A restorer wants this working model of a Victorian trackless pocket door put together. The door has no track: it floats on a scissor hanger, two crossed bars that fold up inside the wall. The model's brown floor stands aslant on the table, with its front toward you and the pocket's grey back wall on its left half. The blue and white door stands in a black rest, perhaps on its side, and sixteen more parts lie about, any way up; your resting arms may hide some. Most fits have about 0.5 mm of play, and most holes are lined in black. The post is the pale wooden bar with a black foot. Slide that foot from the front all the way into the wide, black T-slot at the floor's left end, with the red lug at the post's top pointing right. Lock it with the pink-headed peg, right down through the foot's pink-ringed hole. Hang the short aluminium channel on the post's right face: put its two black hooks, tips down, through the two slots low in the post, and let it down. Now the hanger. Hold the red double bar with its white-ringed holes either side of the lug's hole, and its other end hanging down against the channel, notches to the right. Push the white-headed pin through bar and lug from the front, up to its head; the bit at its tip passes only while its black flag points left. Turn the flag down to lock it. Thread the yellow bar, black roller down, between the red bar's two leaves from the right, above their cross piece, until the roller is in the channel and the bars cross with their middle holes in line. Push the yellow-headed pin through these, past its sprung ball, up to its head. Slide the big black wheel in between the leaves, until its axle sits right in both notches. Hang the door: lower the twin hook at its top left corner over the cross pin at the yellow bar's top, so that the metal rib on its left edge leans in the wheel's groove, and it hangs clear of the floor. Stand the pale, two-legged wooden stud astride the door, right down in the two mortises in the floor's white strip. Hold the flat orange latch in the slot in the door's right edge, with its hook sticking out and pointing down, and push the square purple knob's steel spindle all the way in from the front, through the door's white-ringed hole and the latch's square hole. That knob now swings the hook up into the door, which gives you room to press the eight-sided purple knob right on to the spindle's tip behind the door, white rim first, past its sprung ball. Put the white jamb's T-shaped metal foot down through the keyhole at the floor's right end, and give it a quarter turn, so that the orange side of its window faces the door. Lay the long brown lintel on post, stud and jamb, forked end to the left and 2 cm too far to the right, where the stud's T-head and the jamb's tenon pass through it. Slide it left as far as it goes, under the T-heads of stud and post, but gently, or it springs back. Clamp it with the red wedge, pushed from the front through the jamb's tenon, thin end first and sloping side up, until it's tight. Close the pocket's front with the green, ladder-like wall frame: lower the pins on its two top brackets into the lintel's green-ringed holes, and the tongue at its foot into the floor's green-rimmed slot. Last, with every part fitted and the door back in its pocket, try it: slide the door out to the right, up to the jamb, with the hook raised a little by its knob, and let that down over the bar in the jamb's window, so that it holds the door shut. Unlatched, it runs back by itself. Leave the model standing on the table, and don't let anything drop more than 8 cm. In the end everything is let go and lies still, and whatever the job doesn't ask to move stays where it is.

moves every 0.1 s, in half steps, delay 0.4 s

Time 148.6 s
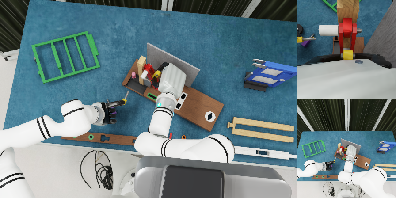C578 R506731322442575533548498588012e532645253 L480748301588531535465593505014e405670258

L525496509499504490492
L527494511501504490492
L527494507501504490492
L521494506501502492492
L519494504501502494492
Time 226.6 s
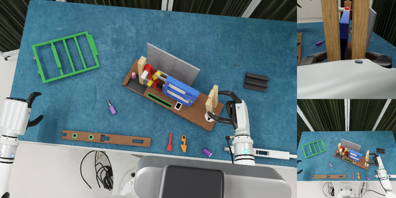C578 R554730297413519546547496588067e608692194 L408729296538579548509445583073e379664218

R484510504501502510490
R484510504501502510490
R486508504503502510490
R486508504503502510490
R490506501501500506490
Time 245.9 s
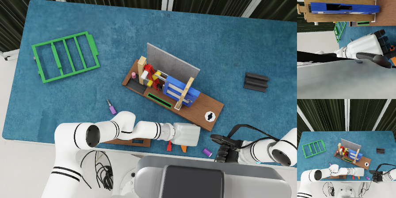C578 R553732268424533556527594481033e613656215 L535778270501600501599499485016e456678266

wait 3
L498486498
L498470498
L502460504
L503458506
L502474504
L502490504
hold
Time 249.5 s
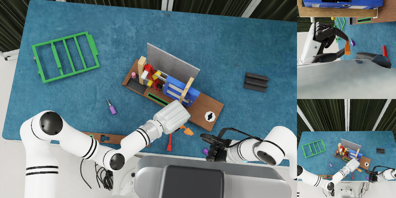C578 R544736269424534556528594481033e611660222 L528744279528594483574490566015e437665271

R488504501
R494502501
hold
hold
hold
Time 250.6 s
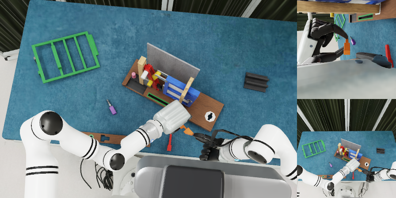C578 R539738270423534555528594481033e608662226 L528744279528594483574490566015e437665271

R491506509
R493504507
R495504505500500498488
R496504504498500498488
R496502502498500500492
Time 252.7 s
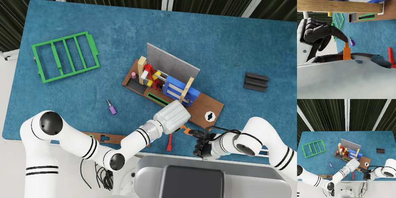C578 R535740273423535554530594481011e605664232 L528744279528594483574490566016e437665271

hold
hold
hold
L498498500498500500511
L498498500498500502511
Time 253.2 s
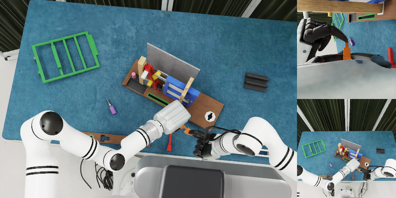C578 R535740273423535554530594481011e605664232 L528744279528595483574489566016e437665271

L498496500500500500514
L498494500500500500514
L494482503500500500509
L493472505
L495466505
L494466503
L498478500
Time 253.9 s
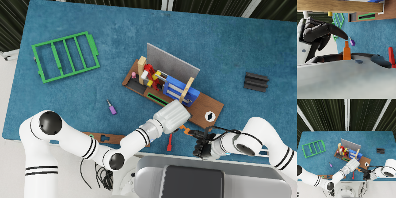C578 R535740273423535554529594481011e605664232 L527743280527595483574490566027e436663271

L502490500
L502498496
L502496498
L502496498
L502498498
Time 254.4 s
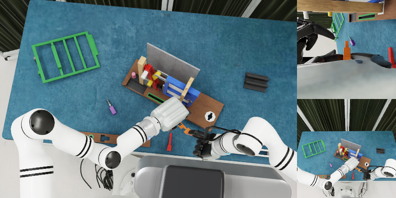C578 R535740273423535554529594481011e605664232 L526737281528595483574490566027e434658271

L504498496
L504498496
L504498498
L502498498
L502498498
L502498496
L502498496
R529498509507496493496 L476498503508506499500
R557496520516494486496 L449498510518510500500
R571496524518496484496 L433502516520510502500
R563496523518494484496 L431502514523510503500
R561496523520494484496 L429506514523512503500
R553498520518492486496 L433508512521510504500
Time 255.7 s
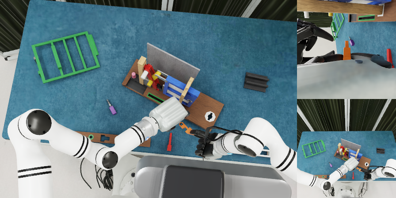C578 R540739275424536554534593487011e606662230 L521737282527596488576486563027e429659270

R543502519517492488496 L433512512521508506500
R533504522519490488496 L430514508523508507500
R529504521519490488496 L431516510521508510500
R519508522519488488496 L433518510521508510500
R511512525520488486496 L432520508523510511500
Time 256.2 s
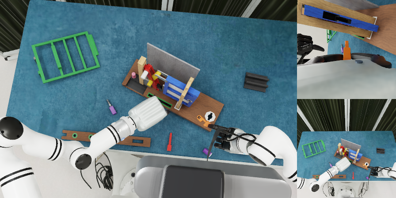C578 R554739280425537554547588505011e610659224 L504738286524597505582477552027e413660264

R502512520517488490496 L442518503520508512500
R497514523521488489496 L446518506522506514500
R498516530527488487496 L447522508528506515500
R494516531530486484496 L450528506530504517500
R496514531530486484496 L464526504530504517500
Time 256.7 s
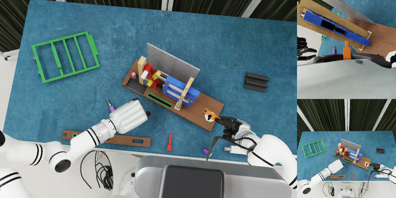C578 R558740286423537552555580524011e611662222 L488743288516596522588477541027e404662258

R497514527530488484496 L478526505530500515500
R499512526531490486496 L483528506530498515500
R499510522530488484496 L486532502528494515500
R500508520530488484496 L486536504528490517500
R502506516530490484496 L486544502524488515500
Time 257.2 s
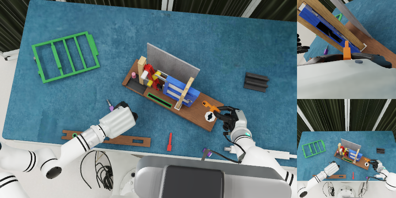C578 R559743295423534554561562550011e610672220 L477749291502588548593481531027e400669254

R501506512531490486496 L482550500522486518500
R495504505531486486496 L480556498518482520500
R492504497529486487496 L481556496514482518500
R491504495517490492496 L490536497509488511500
R489504491511492493496 L492528497507488509500
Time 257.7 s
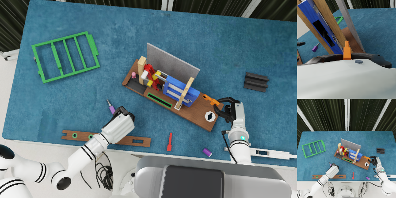C578 R560744300422529555562535570011e609684213 L472759292484570569593489534027e402685248

R489500491513492492496 L492528499507488511500
R489500489513492494496 L494530497505490509500
R491502491510492497496 L494522501505492507500
R493502493508494497496 L494518501503492506500
R491502491507494495496 L498508500
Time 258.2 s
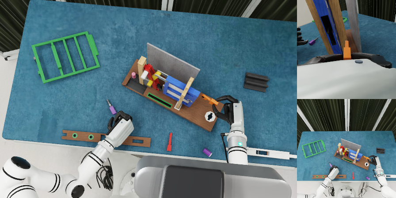C578 R558743299419527552558516580011e608691205 L468769292466560573590498544027e406699241

R489502489509492495496
R488500487511492495496
R488502487511492495496
R489502489509492495496
R493504493506496497496
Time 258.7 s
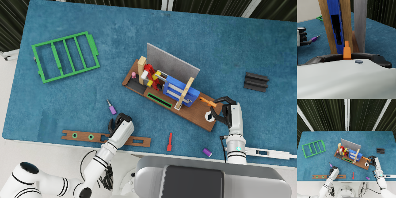C578 R556743297417526550553507585011e607694201 L467773292460556573588501547027e409704238

R498502496
hold
hold
hold
R498504498 L493508511
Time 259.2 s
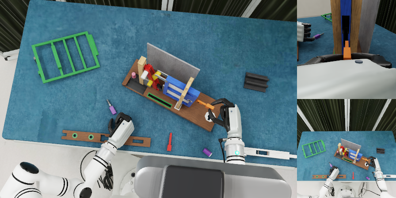C578 R554743296416525548549499587011e606696198 L467773292460556573588500548027e410704238

R496504498500500498496 L488516520
R498502498 L492514519
R498500500 L497510512
L499510512
L495510513
R494500503 L499506508502502500490
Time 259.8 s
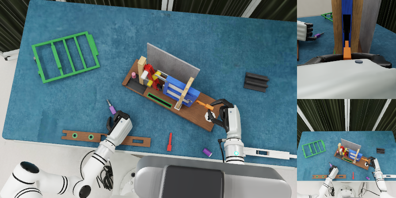C578 R554743295416526548549498587011e606696198 L465775295460556572587500549027e410704238

R491500505 L500504504502502500490
R487500508 L502502502500502500493
R487500508
R493500505 L502502500500502500482
L502504500500500500483
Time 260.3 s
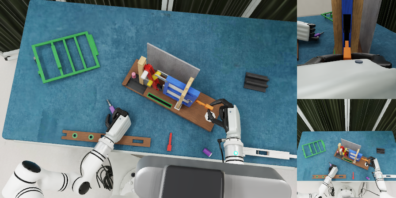C578 R553743296416526548549498587011e605697198 L464777297460556573588500548025e411704239

L502502500500500500489
L502502498498502500489
L500502498498502500489
hold
hold
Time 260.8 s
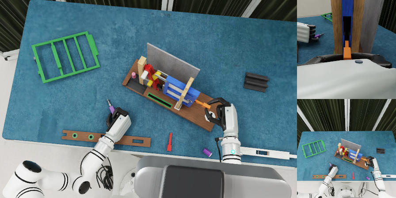C578 R551743297416526548549498587011e605698200 L464777297460556573588499548016e411704239

hold
hold
hold
hold
hold
hold
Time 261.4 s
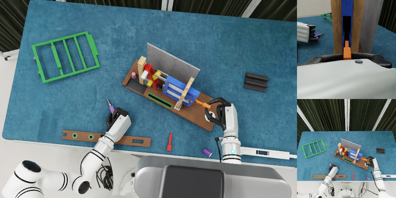C578 R551743297416526548549498587011e604698200 L464777297461556573588499548016e410703239

R494500503 L502484498
R491502505 L500470500
R491500505 L498466504
R492500503500502500496 L495470507
R494500503 L497474506
R492500503 L497476506
R494500503 L497478506
R496500502 L497478506
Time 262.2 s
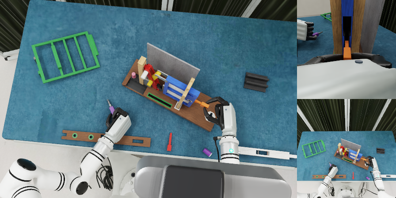C578 R550743297417527548550498587011e604699201 L465772296461557573588500547016e408701240

R496500502 L497480508
R494502503 L497486506
R493502505 L497492506
R494502503 L497494506
L497494506
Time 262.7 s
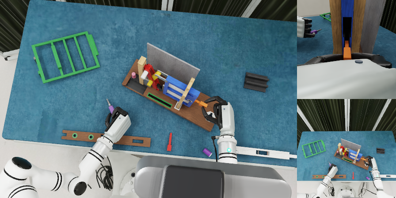C578 R549743298417526548550498587011e603700202 L465768296461557573588500547016e406698241

L497494506
L497494506
L498496504
hold
hold
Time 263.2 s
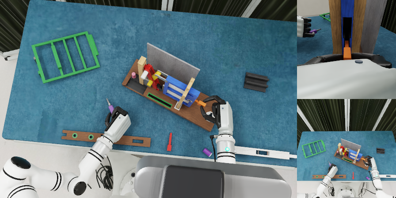C578 R548744299417526548550498587011e602701202 L465768297461557573588500547016e406698242

hold
L509486495502514500490
L519476488500530502490
L524472483500540502490
L524472483500542502490
L524470483502542504490
L522470483502540504490
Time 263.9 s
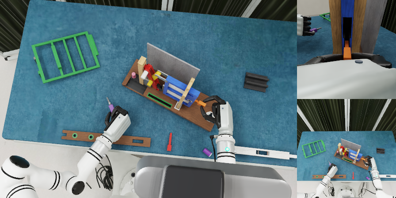C578 R548744299417526548550498587011e602701202 L466765296468556576592499539016e405694244

L522472483500540502490
L522472483500542502490
L522470483502542504490
L524470483502540504490
L522470485502540502490
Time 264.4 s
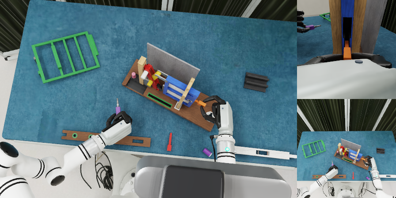C578 R548744299417526548550498587011e602701202 L472758292496557582600499505016e403680253

L522470485502542500490
L522470483502542502490
L524470481502540502490
L515482488502524502490
L504494496502508500490
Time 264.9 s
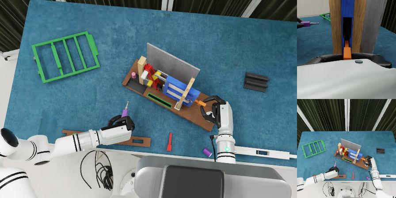C578 R548744299417526548550498587011e602701202 L478750289524557579596500471016e408669260

L498502496
L498502496
L500504496
L500504496
L498502496
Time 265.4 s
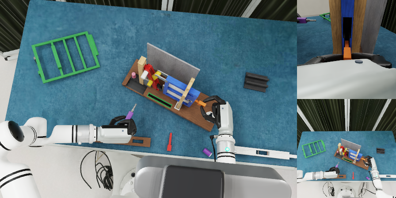C578 R548744299417526548550498587011e602701202 L481746287537555575589501455016e413665264

L498502498
hold
L498502498
L498502498
L498502498
hold
L527502493
L559502489
L567498490502500498490
L566498494
L570498496502500500490
L566496496
L564494496
L570492494500500498490
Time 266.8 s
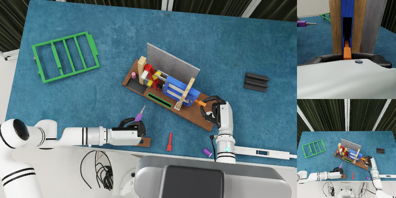C578 R548744299417526548550498587011e602701202 L492747285537555575589501455016e417666265

L566488492
L564494500496500498490
L565496508494498499490
L563496509
L537498504
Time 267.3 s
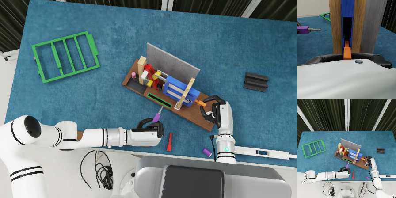C578 R548744299417526548550498587011e602701202 L509745284538554575589500455016e423667268

L529500505496500500490
L531500506
L535498506
L527500503498500500490
L521500506
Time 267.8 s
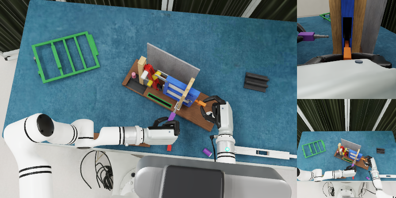C578 R548744299417526548550498587011e602701202 L520745285537557573590498456016e430668269

L519500504
L519500504498502502490
L519498504
L519496504
L512500501
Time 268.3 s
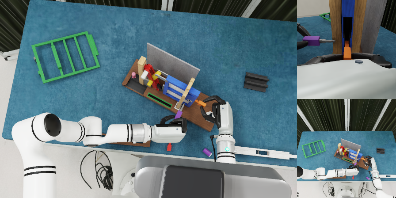C578 R548744299417526549550498587011e602701202 L526745287537557573590498456016e434668270

L506500499
hold
hold
hold
L504500504
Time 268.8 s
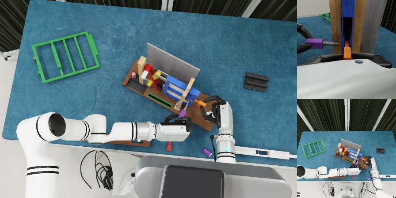C578 R548744299417526549550498587011e602701202 L529745287537558572589498455016e437668270

L505500505
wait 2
L504500502
L507500505
L507498509
L507498509
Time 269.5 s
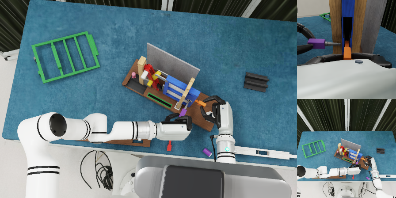C578 R548744299417526549550498587011e602701202 L529745288537558572589499455016e438668270

L505498509
L505500509
L505500505
hold
hold
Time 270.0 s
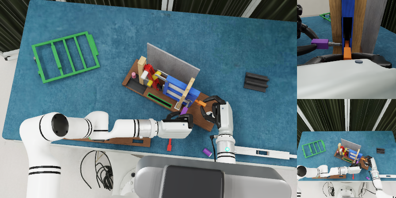C578 R548744299417526549550498587011e602701202 L531744290537558572589498455016e439668270

hold
L503500506500500498490
L505500511
L505500507
L503502508502502504490
L503502510505502509490
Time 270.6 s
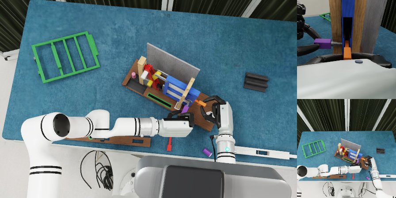C578 R548744299417526549550498587011e602701202 L531744291538558572589498455016e440668270

L503500512502500502490
L503500510495500491490
L503500506495500491490
hold
hold
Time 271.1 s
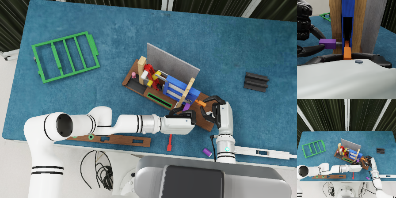C578 R548744299417526549550498587011e602701202 L533744294537558573589500454016e441668270

hold
L500502500502500504490
L500502504505500509490
L503500508500500502490
L503500508495500493490
L503500506499500494490
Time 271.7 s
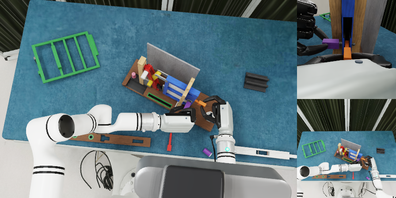C578 R548744299417526549550498587011e602701202 L533744295539558572589496454016e442670270

L503500508502500504490
L501500506
L500500504
hold
hold
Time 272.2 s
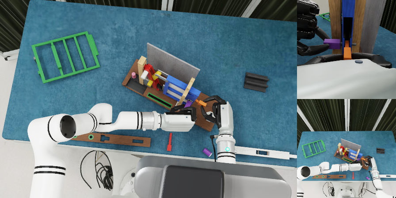C578 R548744299417526549550498586011e602701202 L534744296539558571589496454016e443670270

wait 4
R498500500500500500514 L500500502502500500514
R498500500500500500505
hold
L500498500500500498493
L500500500500500498492
hold
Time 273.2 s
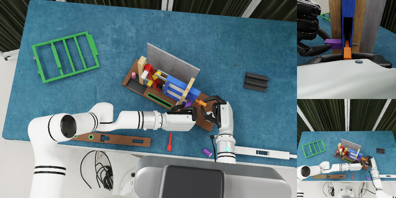C578 R548744299417526549550498587011e602701202 L534745296539558572589498454017e443669270

hold
hold
hold
R504498500500500500511 L500498498498500500511
R504498500500500500511 L500498496498500500511
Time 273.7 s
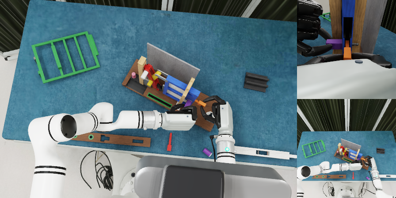C578 R548744299417526549550498587011e602701202 L534744297539557572589497454017e443670270

R506498497500500500516 L500498496500500500506
R512498499500502500514 L500498498500500500506
R521496493502502500509 L495492491500500500505
R525494491 L490488485
R527494491 L490488485
R517494494 L493492495
R518496496 L495494495
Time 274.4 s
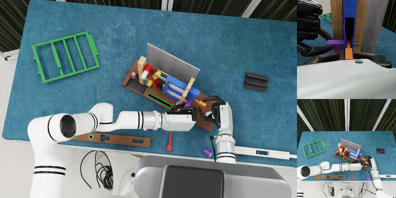C578 R548743298416525548549499587024e602700201 L534744295539558572589497454020e442669270

R517496494 L495492493
R521496493 L493492491
R519494494 L493490491
R518496496 L493492493
R514496496 L498496496
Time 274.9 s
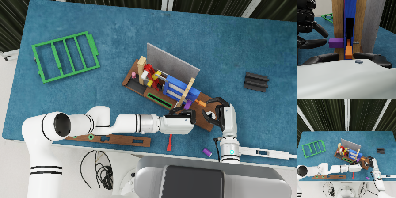C578 R551742296416525548549498587024e604698199 L532742292539558572589497454020e440667271

R510498499
R508498501
R508498501
R508498501
R508498501
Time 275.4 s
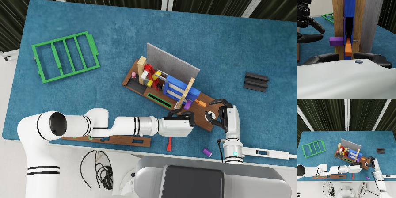C578 R553742295416525548549498587024e606697198 L531740291539558572589497454020e438665271

R508498501
R508498501
R506498501
R504500500
R502500500
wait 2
R512504486501490488505 L505486491489494491500
R525506473503482475505 L512474482478488482500
